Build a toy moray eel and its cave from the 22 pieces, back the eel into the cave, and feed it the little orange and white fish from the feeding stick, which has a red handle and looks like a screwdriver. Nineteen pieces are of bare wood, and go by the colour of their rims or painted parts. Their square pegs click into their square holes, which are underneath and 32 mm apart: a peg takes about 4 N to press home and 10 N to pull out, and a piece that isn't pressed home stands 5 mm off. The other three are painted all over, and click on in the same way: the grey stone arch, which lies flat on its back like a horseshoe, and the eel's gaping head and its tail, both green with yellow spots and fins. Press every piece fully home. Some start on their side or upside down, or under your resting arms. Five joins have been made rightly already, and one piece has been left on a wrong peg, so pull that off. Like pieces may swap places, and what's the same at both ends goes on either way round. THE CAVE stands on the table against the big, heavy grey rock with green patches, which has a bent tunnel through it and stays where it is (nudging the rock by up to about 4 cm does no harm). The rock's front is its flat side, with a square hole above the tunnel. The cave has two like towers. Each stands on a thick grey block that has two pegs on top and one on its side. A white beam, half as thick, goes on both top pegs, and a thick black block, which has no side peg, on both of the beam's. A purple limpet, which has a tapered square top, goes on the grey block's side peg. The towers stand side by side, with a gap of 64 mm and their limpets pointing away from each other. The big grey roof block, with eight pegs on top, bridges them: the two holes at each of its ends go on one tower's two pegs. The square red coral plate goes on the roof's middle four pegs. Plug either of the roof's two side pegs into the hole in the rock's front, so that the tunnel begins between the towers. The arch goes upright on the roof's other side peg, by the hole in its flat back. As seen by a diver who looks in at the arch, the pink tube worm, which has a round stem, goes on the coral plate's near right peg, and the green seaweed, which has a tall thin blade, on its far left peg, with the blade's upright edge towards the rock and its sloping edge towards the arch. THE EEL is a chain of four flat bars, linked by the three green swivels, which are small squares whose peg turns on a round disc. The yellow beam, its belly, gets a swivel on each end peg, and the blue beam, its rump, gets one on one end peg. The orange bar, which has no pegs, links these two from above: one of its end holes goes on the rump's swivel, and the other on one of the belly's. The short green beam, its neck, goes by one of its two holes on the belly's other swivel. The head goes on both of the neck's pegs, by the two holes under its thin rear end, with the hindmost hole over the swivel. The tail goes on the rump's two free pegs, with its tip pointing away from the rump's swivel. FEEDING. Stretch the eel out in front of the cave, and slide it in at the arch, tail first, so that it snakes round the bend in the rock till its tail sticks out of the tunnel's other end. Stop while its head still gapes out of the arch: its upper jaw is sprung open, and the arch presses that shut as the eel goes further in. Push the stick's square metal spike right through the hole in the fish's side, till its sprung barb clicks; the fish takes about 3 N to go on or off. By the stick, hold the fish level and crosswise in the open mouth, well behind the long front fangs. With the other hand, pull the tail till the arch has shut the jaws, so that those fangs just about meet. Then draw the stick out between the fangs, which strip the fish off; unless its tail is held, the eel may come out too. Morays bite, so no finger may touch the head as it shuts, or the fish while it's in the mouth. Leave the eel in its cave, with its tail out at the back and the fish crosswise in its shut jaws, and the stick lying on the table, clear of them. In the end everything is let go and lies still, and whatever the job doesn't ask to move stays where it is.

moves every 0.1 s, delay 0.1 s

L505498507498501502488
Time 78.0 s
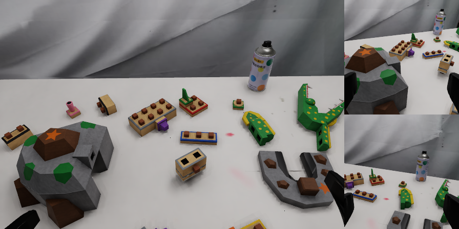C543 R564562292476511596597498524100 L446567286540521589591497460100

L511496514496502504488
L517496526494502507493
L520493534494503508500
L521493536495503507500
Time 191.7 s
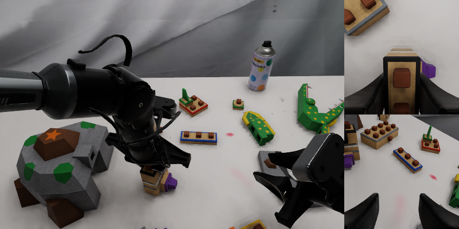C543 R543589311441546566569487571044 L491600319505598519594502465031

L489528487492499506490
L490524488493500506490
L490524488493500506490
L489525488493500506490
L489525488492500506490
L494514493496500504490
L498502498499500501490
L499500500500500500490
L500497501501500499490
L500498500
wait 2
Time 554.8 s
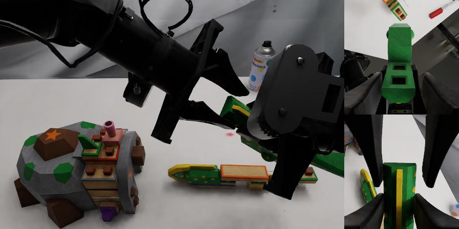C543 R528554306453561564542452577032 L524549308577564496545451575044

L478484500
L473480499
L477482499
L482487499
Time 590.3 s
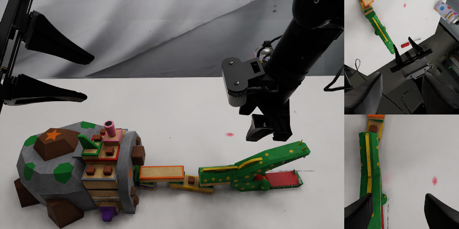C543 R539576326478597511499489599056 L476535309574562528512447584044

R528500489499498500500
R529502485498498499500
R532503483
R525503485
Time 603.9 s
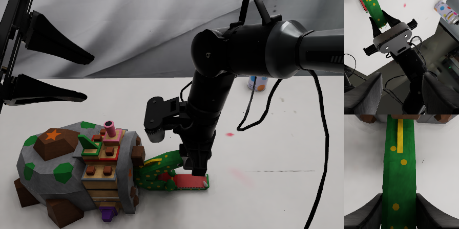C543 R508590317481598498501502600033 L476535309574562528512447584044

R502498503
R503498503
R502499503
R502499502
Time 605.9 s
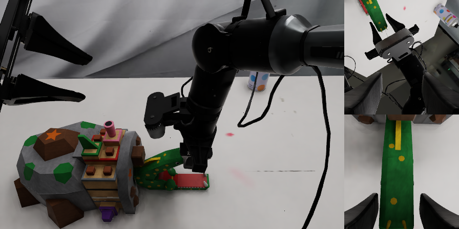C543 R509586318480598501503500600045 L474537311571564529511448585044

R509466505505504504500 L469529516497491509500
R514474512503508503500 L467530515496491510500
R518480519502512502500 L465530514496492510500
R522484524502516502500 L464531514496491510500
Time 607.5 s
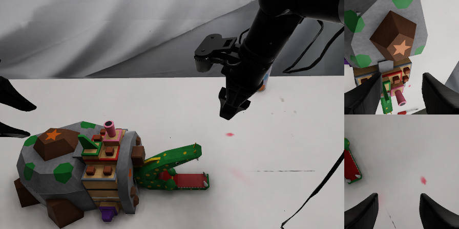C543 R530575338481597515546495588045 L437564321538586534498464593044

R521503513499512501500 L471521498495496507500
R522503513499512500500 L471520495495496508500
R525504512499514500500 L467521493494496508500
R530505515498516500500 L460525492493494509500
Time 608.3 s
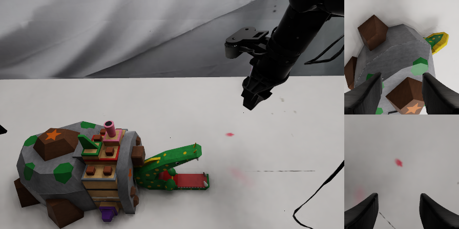C543 R545577346485597518569498573045 L417576319521594527491474596044

R524505509498512500500 L471518489494497506500
R524506507498512500500 L471518488494498506500
R527506507498514500500 L468519485493497506500
R533507507498516500500 L463523482492496507500
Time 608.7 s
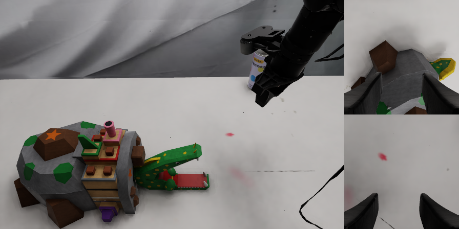C543 R554579349488598518579499561045 L406583315514597521487480597044

R525506505498512500500 L472517486494498506500
R525506505498512500500 L473517484493498506500
R527507504498513500500 L470518482492498506500
R533508504498516500500 L464521478491497506500
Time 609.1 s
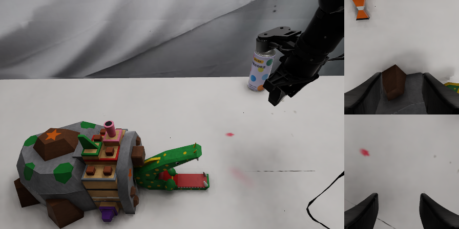C543 R563580351490598517587500550045 L397588311508599515485487598044

R525506503498512500500 L473516482493498505500
R526507502498513500500 L474516481493499504500
R529508501498514500500 L472517478492499504500
R534509501497516500500 L468519474491498505500
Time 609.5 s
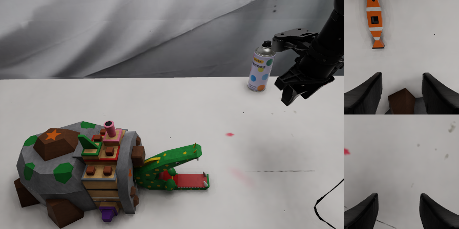C543 R572582352493598517593501537045 L388593306504600508482493598044

R539512499497518500500 L469520474491498505500
R542513498496520501500 L473521476492499504500
R535511497497517501500 L480517481494500503500
R536512495496517500500 L489515487496501502500
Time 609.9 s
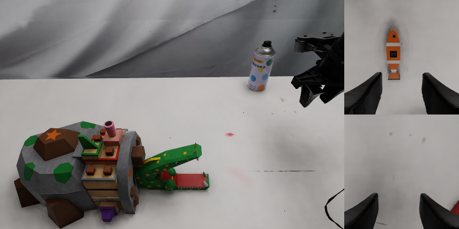C543 R584586352495599514598502518045 L379599299500600500479500598044

R537513493496518500500 L495514492497501501500
R533512493496516500500 L498513495
R535513491496517500500 L499509495
R537515489496518501500 L499505495
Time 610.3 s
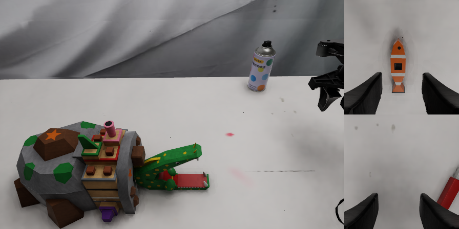C543 R594589351498599512600502503045 L378602298499600499479501598044

R533513489496516501500 L499503495
R534515486495517501500 L499502495
R532516485495516501500 L499502495
R530515485495516501500 L499502496
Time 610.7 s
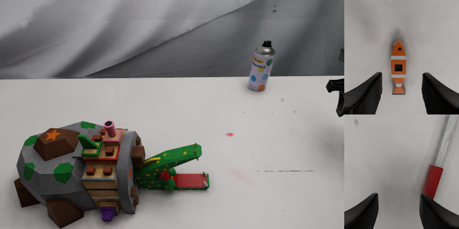C543 R605592348499600509599503485045 L378603298499600498479502598044

R525516486495513500500 L499501497
R518516487495511500500 L500501499
R514515489496508501500
R511514489496507501500
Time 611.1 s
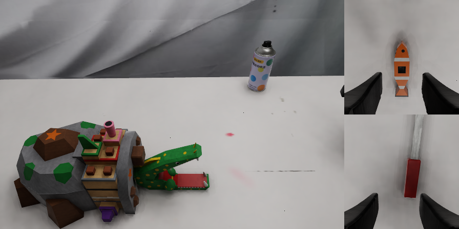C543 R613596345500600505596502472045 L378603297499600497480502598044

R509513490497506501500
R506511492497505501500
R504511494498504500500
R503512496498503500500
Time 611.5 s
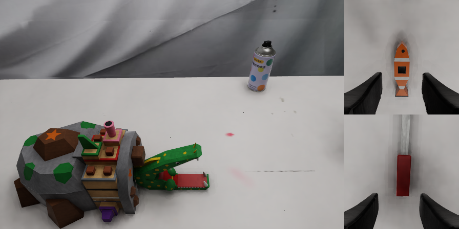C543 R615598343499600503594502467045 L378603297499600497480502598044

R502513497
R502513498
R502510498
R502507498
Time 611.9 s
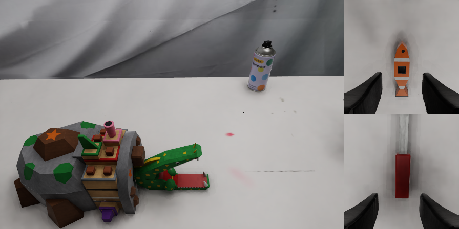C543 R615601343499600502594502466045 L378603297499600497480502598044

R501505498
R502505498
R502504498
R501502499
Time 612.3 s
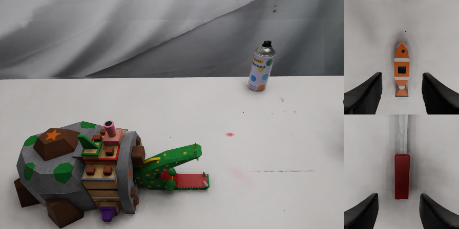C543 R616602342499600501594501465045 L378603297499600497480502598044

hold
hold
hold
R501508500 L500507500
R501515500500499500500 L499514500
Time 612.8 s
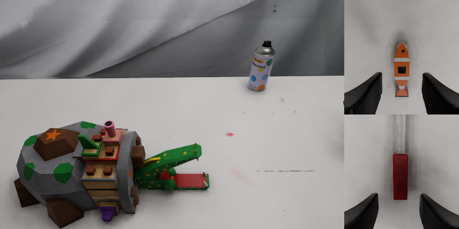C543 R616602342499600501594501465045 L378603297499600497480502598044

R501514499 L499513500
R501513500 L499512500
R501511500 L500510500
R501510501 L500510500
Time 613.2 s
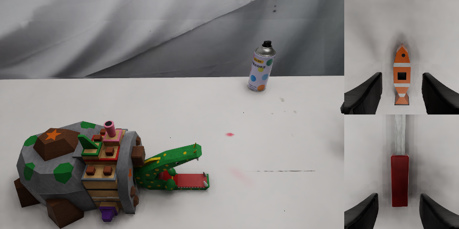C543 R616607342499600501594501465045 L378608297499600497480503598044

R501510500 L500509500
R501506500 L499506501
R501506500 L499506501
R500507500 L500506500
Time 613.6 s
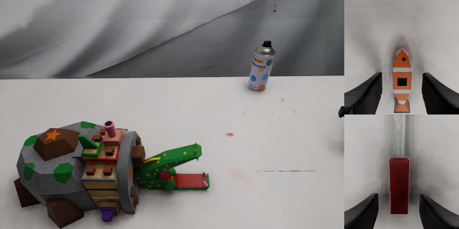C543 R616610342499600501593501465045 L378611297499600497480503598044

R500508500 L500507500
R500506500 L500505500
R500503500500498500489 L500503500500500500491
R500500500501498500489 L500501500500500500491
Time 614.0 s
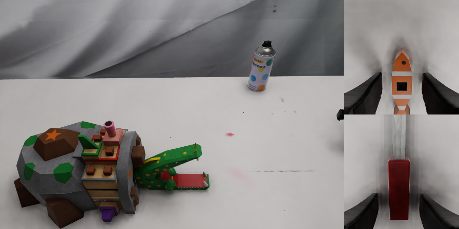C543 R616612342499600501594501465040 L378613297499600497480503598040

R500500500501499500495 L500500500500500500495
hold
R500498501
R500498501
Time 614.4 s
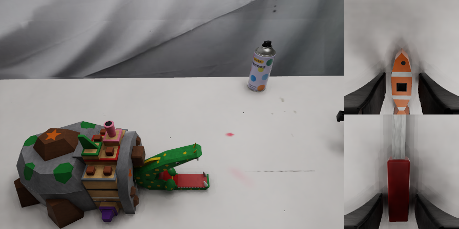C543 R616613342499600501594501465035 L378613297499600497480503598036

R500498501500499500491 L500500500500500500491
R500498501500499500491 L500500500500500500491
R500498501 L500500500500500500495
R500498501
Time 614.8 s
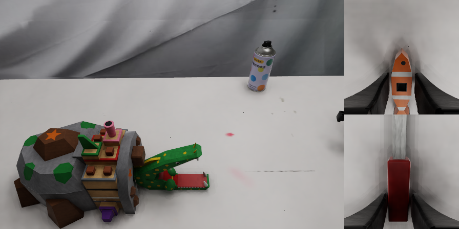C543 R616613342499600501594501466026 L378613297499600497480503598028

R500498501
R500498501
R500498501500500500483 L500500500500500500482
R500499501500500500483 L500500500500500500482
R499500500500500500490 L500500500500500500490
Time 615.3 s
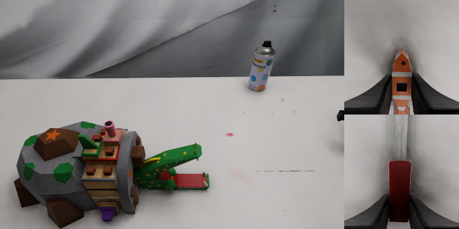C543 R617613342500600502594501466020 L378613297499600497480503598020

R499500500500500500490 L500500500500500500491
R499500500500500500490 L500500500500500500491
hold
hold
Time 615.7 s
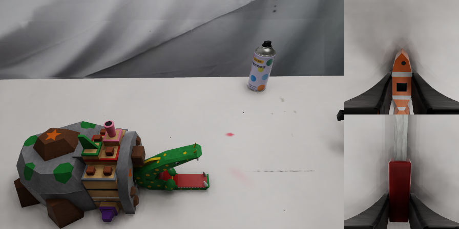C543 R617613342500600502594501466020 L378613297499600497480503598020

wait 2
R499490500 L501490500
R499480500 L501480500
R490470500502494501490 L510466508503505499490
R481463501504488501490 L518455516506510499490
R475470502505484501490 L526457524508514498490
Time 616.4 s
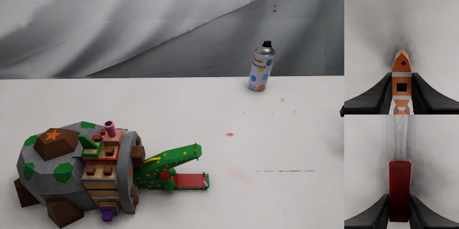C543 R616607342499600502595501469020 L379607297499600498482502598020

R471480501505482502490 L531465527510515497490
R473490498503484502490 L530473525509514497490
R474493497503483502490 L531475524510514497490
R474492498505483501490 L533475525511515497490
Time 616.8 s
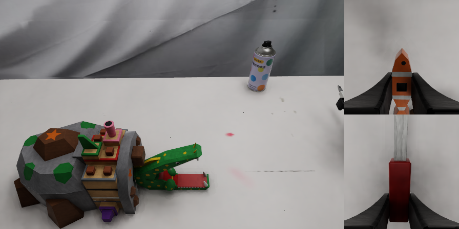C543 R608600341497600506599504486020 L388598304502600506498494600020

R476491500505484501490 L530476523510514497490
R476490501506484501490 L532476522510514497490
R475489500506483501490 L535475522511515497490
R477491499506485501490 L532476520510514497490
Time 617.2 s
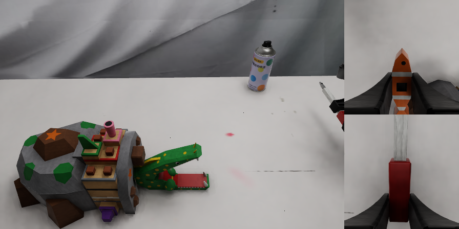C543 R600596340493599510600506507020 L399591311507598516515483597020

R476490499506484500490 L533475519511515497490
R475490499506483500490 L536474519512515497490
R478491499506485500490 L532476517511514497490
R477490498506484500490 L534475516511514497490
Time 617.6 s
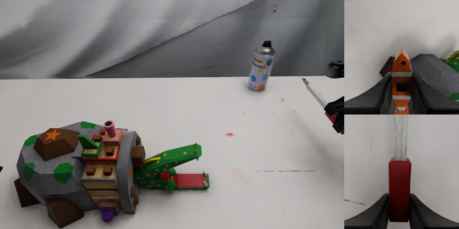C543 R593593339491599513597506523020 L408586315512596524528474592020

R476489497507483500490 L537474516512515496490
R478490497506485501490 L534475514511514497490
R477490497506485501490 L535473514512514497490
R476489496507484500490 L538472513513515496490
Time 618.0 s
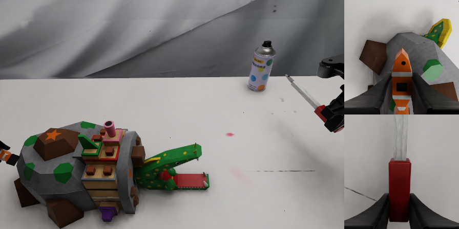C543 R586589337487598517591505541020 L420581319520593531542463583020

R479490496506485500490 L534474511512514496490
R478489496507484500490 L536473510512514496490
R477488495507484500490 L538471509513515497490
R479490496506486500490 L535473508512513497490
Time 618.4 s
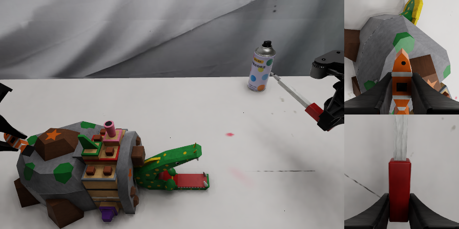C543 R580586335484597520583502555020 L429576321528589536551454573020

R479490495507485500490 L536472507513514496490
R478489494507484500490 L538470507514514496490
R480490494507485500490 L534472506513513496490
R479489494507485500490 L536470504514513496490
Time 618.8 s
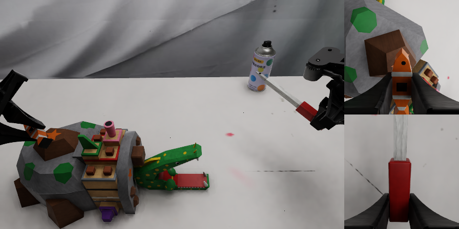C543 R573582332480595524571497571020 L442569322538583541560445557020

R478488493507484500490 L538468503515513496490
R480489494507486500490 L534470503514512496490
R480489493507485500490 L535470501515512496490
R479488491507484500490 L537469499516513495490
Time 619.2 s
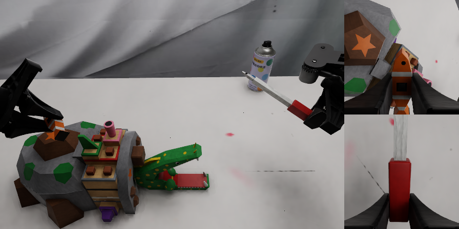C543 R568578330476594526560493580020 L451564322545578544565437544020

R481490492507486500490 L534471498514512495490
R480489491507486500490 L535472495514512495490
R479488490507485500490 L537472492514513495490
R481489491507486500490 L533474492513511495490
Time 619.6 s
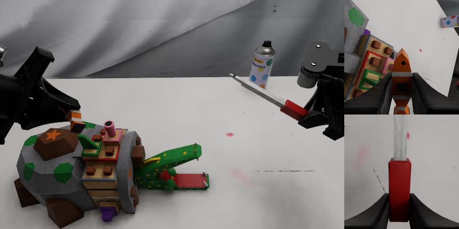C543 R562574327472591529544485589020 L463556321556568547567429523020

R481489490507485500490 L533474489513511494490
R480489488507485500490 L535473486514512493490
R482490489506486500490 L532474486513511494490
R481489488507486500490 L533474483513512494490
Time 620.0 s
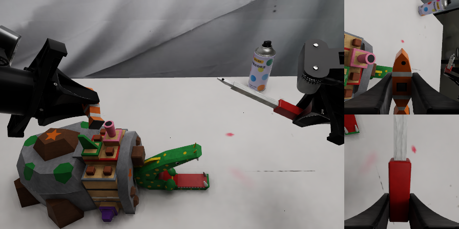C543 R557570324467589532528477593020 L474550317565559547565424505020

R481488487507485500490 L533473481513512493490
R482490487506486500490 L531475481512511493490
R482489487506486500490 L530476478512511493490
R481489486507485500490 L531476474513512492490
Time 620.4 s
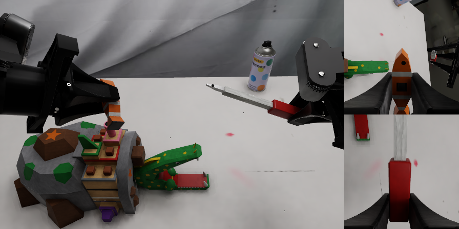C543 R552566321463587534513469594020 L483545311574550544561421488020

R482489486507486500490 L529477474512511493490
R482488485507484500490 L527479473511511493490
R482488485507485500490 L524482473509510493490
R483490486506486500490 L520485476508509493490
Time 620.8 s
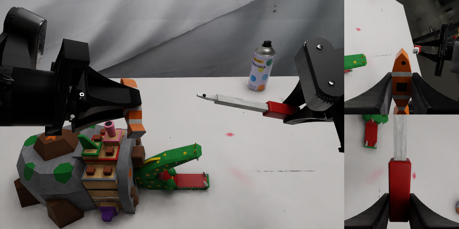C543 R548562317459584535499461592020 L492541304581542540554420473020

R483491487505489501490 L514489482506506495490
R483492488503492501490 L509491487504504496490
R484493490502495501490 L505493491502503497490
R486495491502496501490 L504493492502502497490
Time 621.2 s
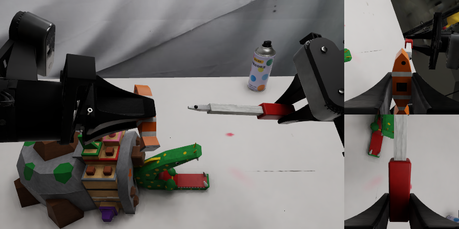C543 R543558314455582535488455589020 L496540298585538536550420466020

R490495494 L504493492502502497490
R494497496 L504493494502502497490
R494499497 L503492496502501497490
R493498498 L502491497502501497490
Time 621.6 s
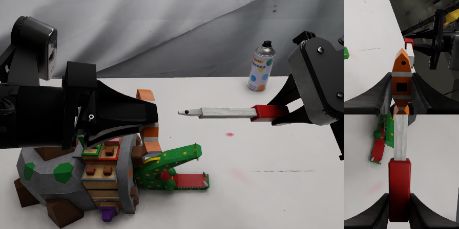C543 R540557312453581535485454588020 L496541297586537535549420465020

R492497498 L502492497
R493496499 L502492497
R495496501 L501492497
R497496503 L501493497
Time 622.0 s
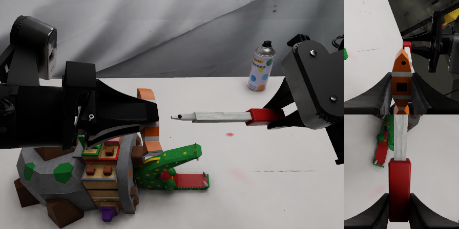C543 R538557310454582533484456588020 L497540297587536535548420464020

R498496504 L501495498
R499495504 L501497499
R499496504
R499496503
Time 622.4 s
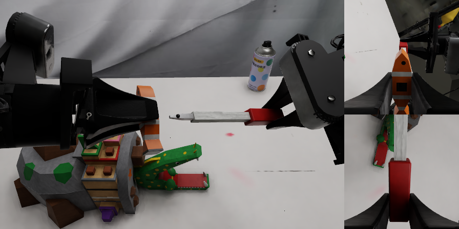C543 R538557310454582534485455588020 L497539296587535535547419464020

R499498502
hold
hold
hold
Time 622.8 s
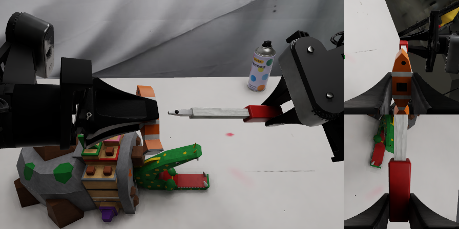C543 R538556311453581535486454588020 L497539296587535535547419464020

hold
R497499499500499499490
R494499499
R495499499
R495501499
R495501500
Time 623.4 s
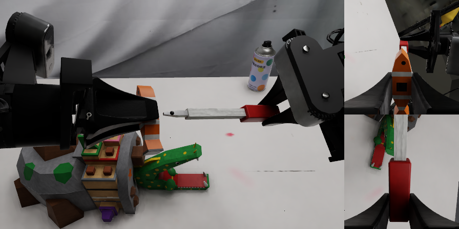C543 R536555310454582535485454587020 L497539296587535535547419464020

R496501500
R498501501
R500502501
R500502501
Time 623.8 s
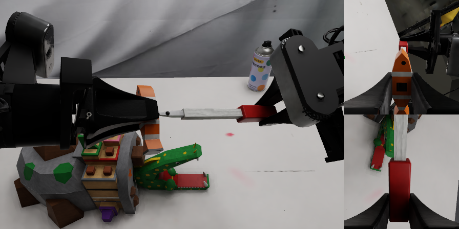C543 R535555310454581535485454587020 L497539296587535535547419464020

R500502501
R500502501
R500502501
R500502501
R500502501
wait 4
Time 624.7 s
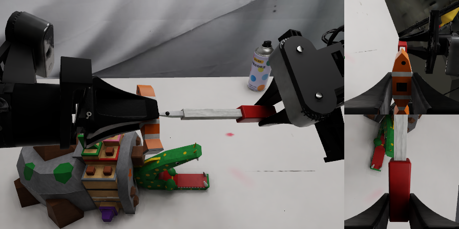C543 R535556310454582535485454588020 L497539296587535535547419464020

hold
R498499499
R496498498500500499490
R494497498
R494497498
R494497497
R494497497
